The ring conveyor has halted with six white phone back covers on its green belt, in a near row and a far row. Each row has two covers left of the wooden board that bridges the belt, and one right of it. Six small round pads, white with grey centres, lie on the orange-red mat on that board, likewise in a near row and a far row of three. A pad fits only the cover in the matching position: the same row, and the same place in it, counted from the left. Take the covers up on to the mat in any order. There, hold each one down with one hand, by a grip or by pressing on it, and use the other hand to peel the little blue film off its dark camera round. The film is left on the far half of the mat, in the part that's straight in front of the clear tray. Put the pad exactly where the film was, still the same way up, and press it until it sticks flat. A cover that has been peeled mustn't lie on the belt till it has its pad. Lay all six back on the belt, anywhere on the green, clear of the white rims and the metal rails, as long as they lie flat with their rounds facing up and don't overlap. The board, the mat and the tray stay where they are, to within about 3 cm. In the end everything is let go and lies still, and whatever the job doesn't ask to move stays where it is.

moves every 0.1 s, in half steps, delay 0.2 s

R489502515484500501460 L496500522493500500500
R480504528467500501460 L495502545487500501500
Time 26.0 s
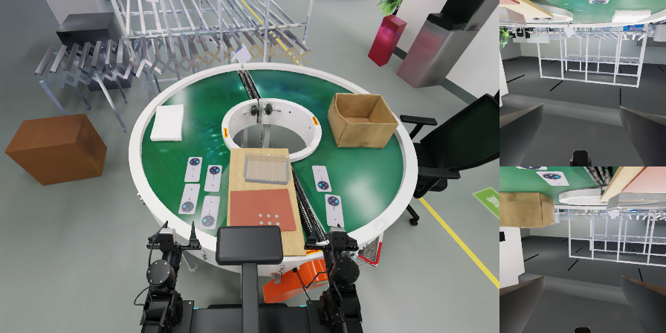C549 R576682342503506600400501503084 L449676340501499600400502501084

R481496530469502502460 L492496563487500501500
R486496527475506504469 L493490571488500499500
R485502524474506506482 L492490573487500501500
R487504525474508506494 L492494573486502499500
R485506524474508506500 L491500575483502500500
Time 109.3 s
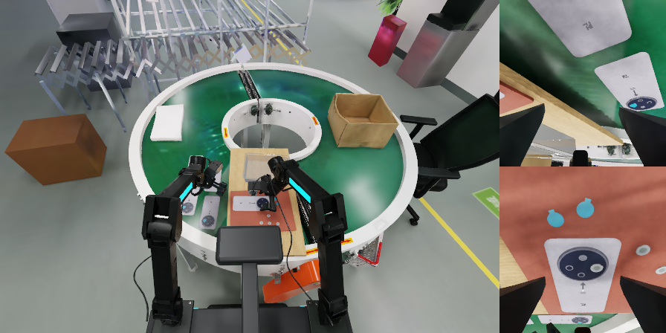C549 R522709380458591499501499400083 L473711403535582545414509551083

L474514533491458506500
L476520530491460506500
L482520524492464504500
L490516517496472502500
L496512512497480500500
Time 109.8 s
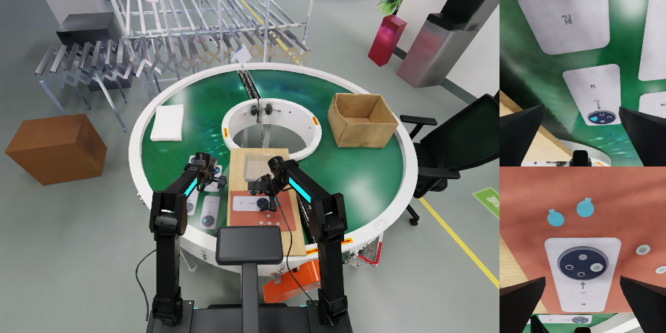C549 R522709380458591499501499400083 L465716410513588546402504520083

L500512510498484499500
L503512510501488498500
L503510510501490498500
L503508512501490498500
L505506511501490498500
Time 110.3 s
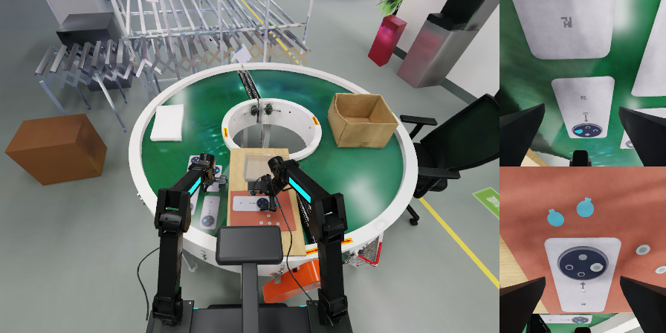C549 R522709380458591499501499400083 L464721411503590543400500506083

L504508508501490498500
L505502506502494497500
L504498508
L506494509
L506492509
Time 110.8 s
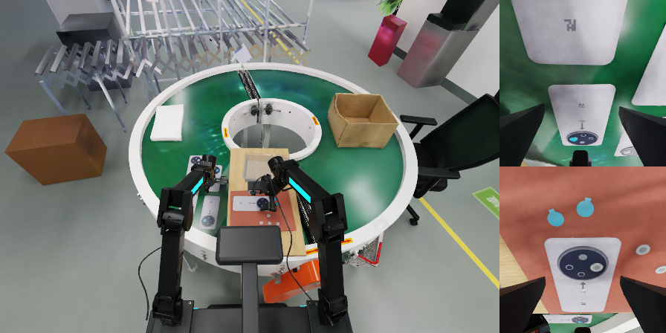C549 R522709380458591499501499400083 L463724412499591542400499500083

L506492509
L506492509
L506494509
L505496506
L503498502
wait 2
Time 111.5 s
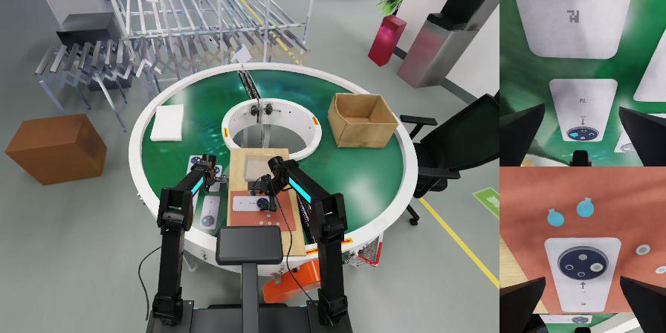C549 R522709380458591499501499400083 L464723413500590544400500499083

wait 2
R500506500 L500506500
R500512500 L499512502
R499518502 L499516502
R499514502 L500512500
R500516500 L498510499
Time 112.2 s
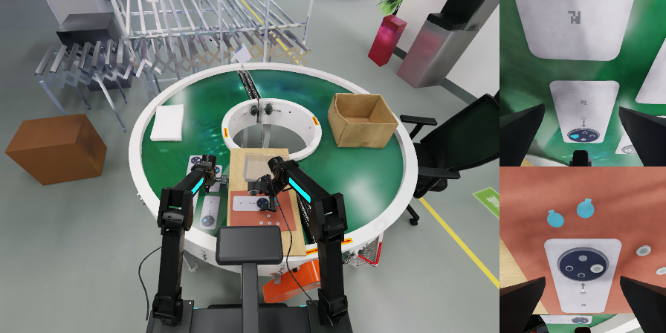C549 R522710380458591499501500400083 L464724413500590544400501500083

R501520498 L500510500
R501516498 L500508500
R500512500 L500506500
R500510500
R500510500
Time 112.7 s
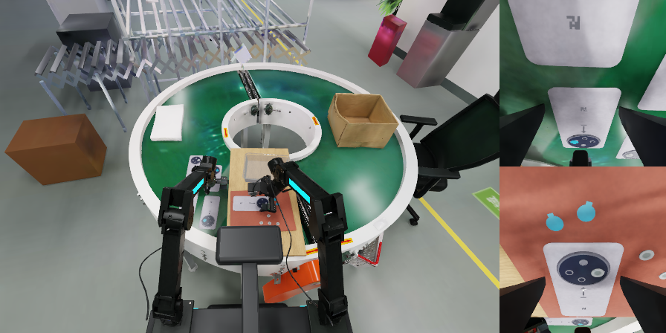C549 R522711380458591500501500400083 L464726413500590544400501500083

R501510498
R500510500
R500508500
R500504500
hold
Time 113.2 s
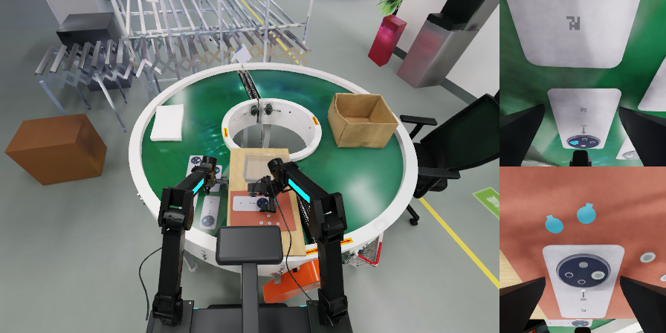C549 R522712380458591499501500400083 L464727413500590544400501500083

hold
hold
L500502500
L498504499
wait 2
L500504497
hold
L500502497
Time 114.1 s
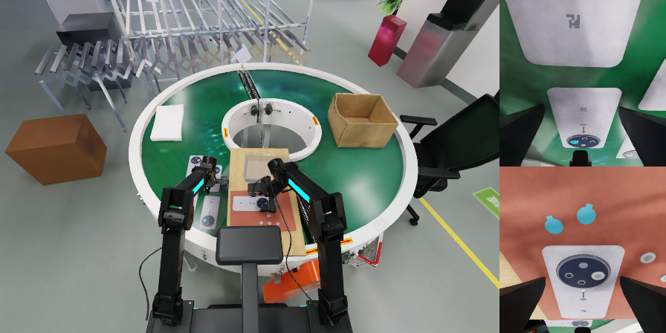C549 R522712380458591499501500400083 L464727414500590544400501499083

L500502497
L500502497
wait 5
R500502500500500500475 L500502497497500500475
R500502500500500500475 L500502497497500500475
R503502502501500498486 L503502500500500500485
R502502501501500498486 L503502500500500500485
R502480501501502498486 L502480501500500500485
R503458502 L502458501
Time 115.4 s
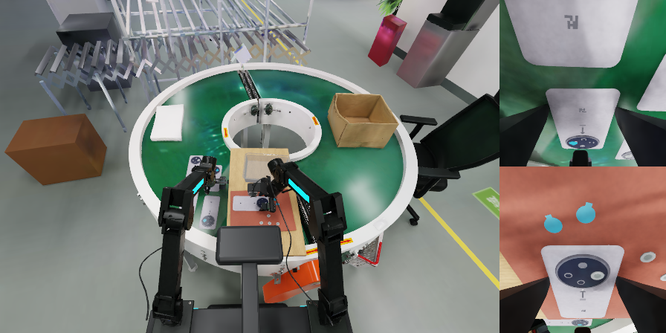C549 R522712380457590499501500400074 L463727413500590544400500499074

R522428511500520500490 L507426493500518500490
R540408516499536502490 L513396492504534501490
R559418525499542502490 L521394488507540500490
R566440528497540500490 L524412480506538502490
R561460522496532499490 L525434476503532502490
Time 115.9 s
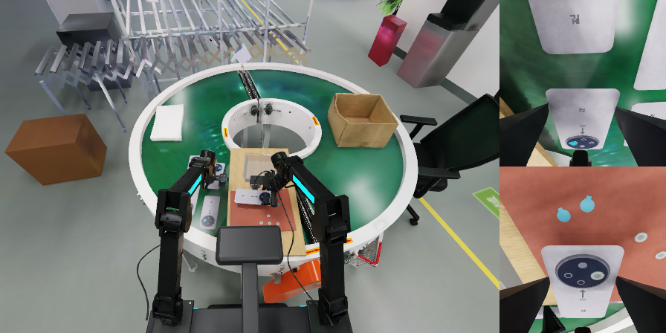C549 R526701383458591505488500401074 L466715410506591541401501511074

R560466523498532499490 L534440470504532501490
R565468527500534500490 L540440465506534502490
R562468527502532501490 L539444466506532502490
R565470529502532501490 L543450464506532502490
R568474532502532501490 L545456458506532499490
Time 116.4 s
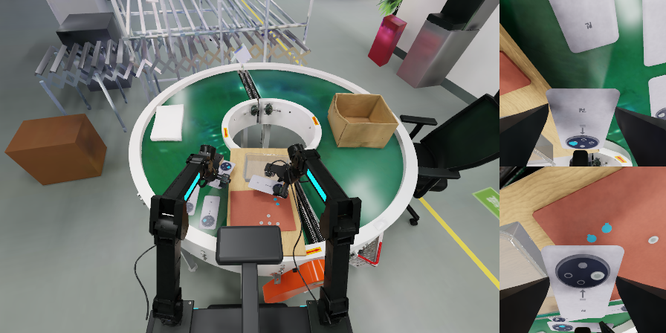C549 R540696390461591514463499407074 L473702402516591537407501536074

R562480530500530500490 L544460460506530499490
R565488529500532500490 L545464461506532499490
R568492529499534502490 L549470456507534500490
R562488530500532500490 L548472458506532499490
R565492532500532500490 L546478459506530499490
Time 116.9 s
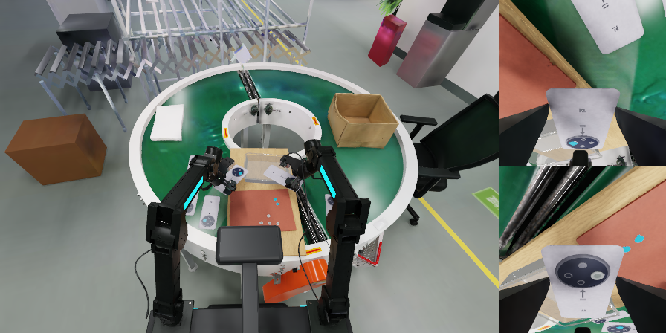C549 R554694397466591523443499418074 L482697392523592533417501555074

R568494532502534501490 L546486457507530500490
R562496530502532501490 L544488460508528499490
R564498534503532500490 L541490470510526497490
R566500535503534500490 L536496477510524497490
R562502530500532500490 L534498480507522497490
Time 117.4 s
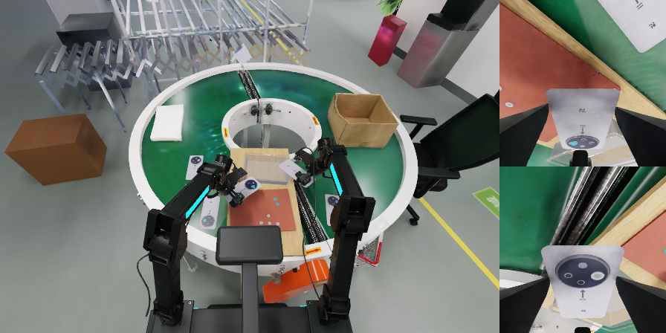C549 R570696405473591531423499436074 L493697378530592525433502575074

R564504531500532500490 L528502485508520496490
R567510531502534501490 L524506490508520496490
R562510527502532501490 L522508494508518496490
R562514530503532500490 L517508500510516497490
R563518533503534500490 L512512504508516496490
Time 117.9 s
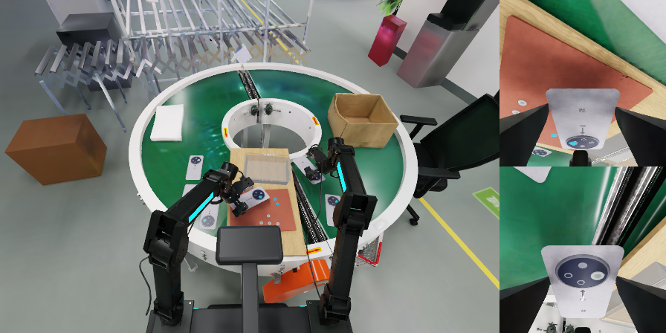C549 R584701413481592536410498457074 L499701372534592519446502584074

R556518528501532498490 L511508508507514497490
R551524525501532498490 L509510509507510497490
R553530526503534500490 L507512510508506496490
R545536523504532498490 L507512510508504496490
R539536518504530498490 L507508510508502496490
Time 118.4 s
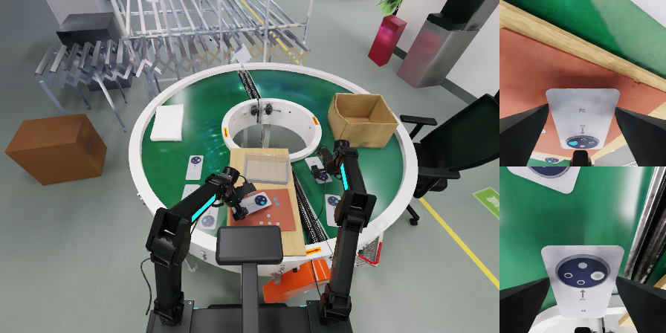C549 R596709419491592538402498480074 L500707370535592517453502588074

R527530514504526498490 L507504510507502497490
R517528510503522500490 L507504510507502497490
R511512505503514500490 L507500510505502496490
R508508506503508500490 L506500509
R506510505504506498490 L504500508
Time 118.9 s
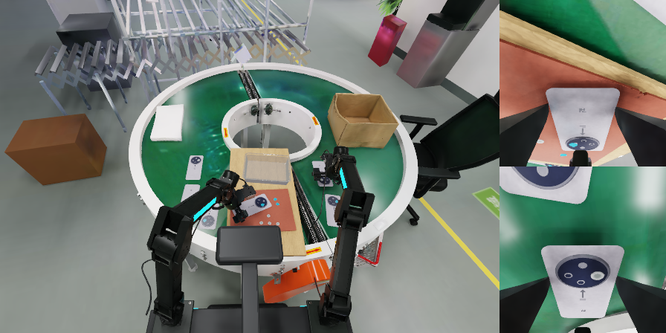C549 R602720421499592539400499499074 L500712371536592517454501589074

R505508504502506497490 L506500509
R505504504 L506496512507502497490
R505500506 L506496512507502497490
R508502503 L506496512507502497490
R509504501 L506496512507502497490
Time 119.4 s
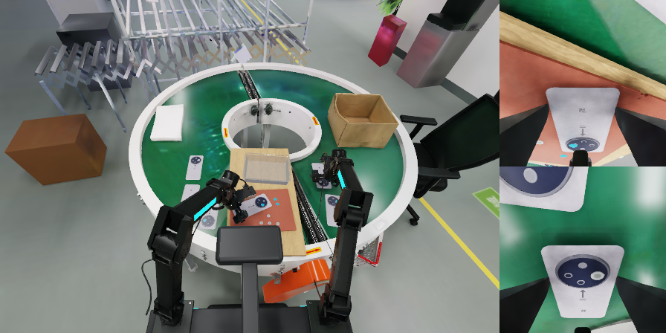C549 R602724421500592540400499501074 L500712371536592517454501589074

R508504503 L506496512507502497490
R508500503 L506496512507502497490
R508500503 L506496512507502497490
R507504500 L506496512507502497490
R507502500 L506496512507502497490
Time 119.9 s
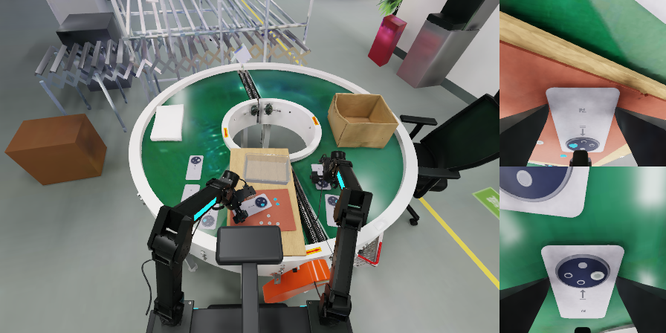C549 R602726422500592540400499501074 L500712371536592517454501589074

R507498500 L506496512507502497490
R507498497 L506496512507502497490
R507498497 L506496512507502497490
R506498499 L506496512507502497490
R506498499 L506496512507502497490
R504498498 L506496512507502497490
R504498498 L506496512507502497490
L506496512507502497490
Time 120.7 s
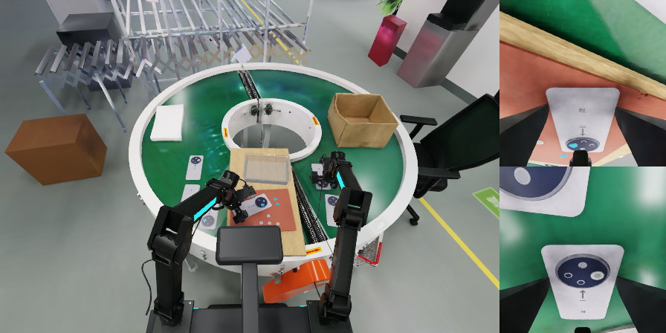C549 R602727422500591541400500501074 L500712371536592518454501589074

L506496512506502499490
R501500498500500500514 L506496512506502499490
R501500498500500500511 L504498508
R498478499499500502508 L503498510
R497458498499502502500 L505498511
R480424490496516505500 L506498509
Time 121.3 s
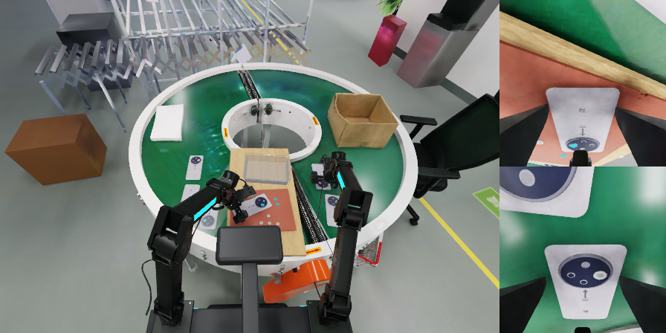C549 R603727422501592540400500503082 L500712371536592517454501589074

R460400481493528507500 L506498509
R431398470491534509500 L504498508
R414414455490538510500 L505498511
R421444453490536510500 L505498511507502497490
R433462457491532509500 L506498509506502499490
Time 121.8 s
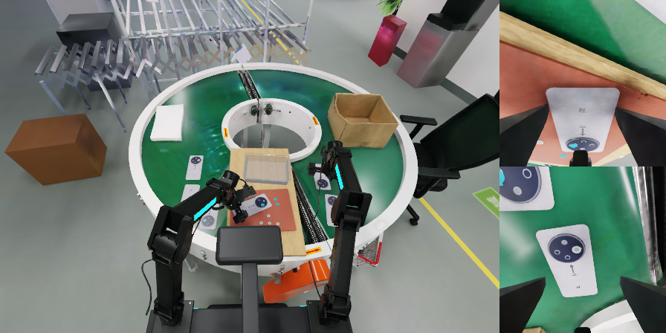C549 R594710417504594534402497519083 L500712371536592517454501589074

R441468462493528507500 L506496512507502497490
R463476476495520504500 L505498511506502499490
R460476476498520503500 L505498511506502499490
R448474470496522505500 L505498511506502499490
R437470464495524506500 L506498509
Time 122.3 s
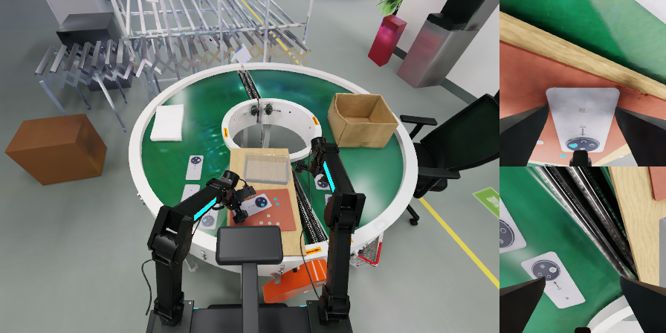C549 R578703409505597525408495540083 L500712371536592517454501589074

R456478476496518505500 L504498508
R460484474496520502500 L503498510
R452482468495524504500 L505498511
R438478463495524504500 L506498509
R453482473496518505500 L504498508
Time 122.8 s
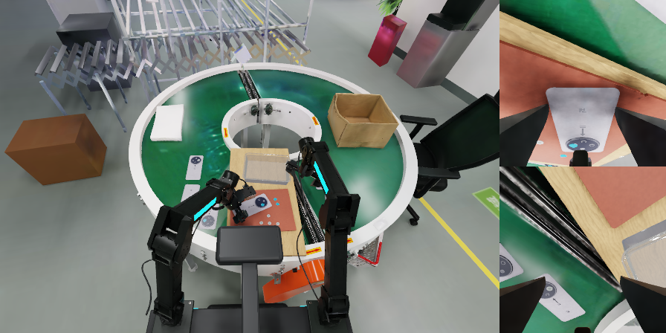C549 R567699403506598520415494552083 L500712371536592517454501589074

R458488472496520502500 L504498508
R452488468495524504500 L505498511506502499490
R436486462494524505500 L505498511507502497490
R454486472496518505500 L505498511506502499490
R457490471496520505500 L506496512507502497490
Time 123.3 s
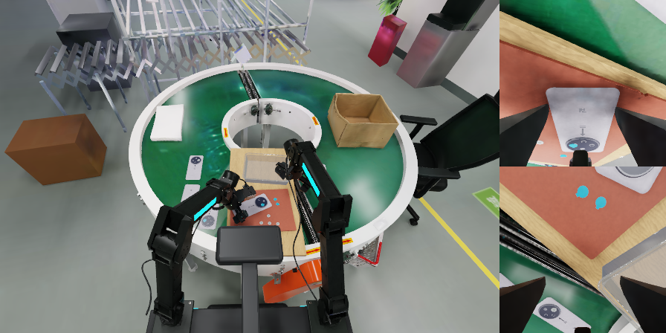C549 R552697395506599513426495567083 L500712371536592517454501589074

R449492468496522505500 L505498511
R435494461494524505500 L505496511506502499490
R452494471495518506500 L506496512507502497490
R457500471495520506500 L506498509
R449508468494524505500 L505496511506502499490
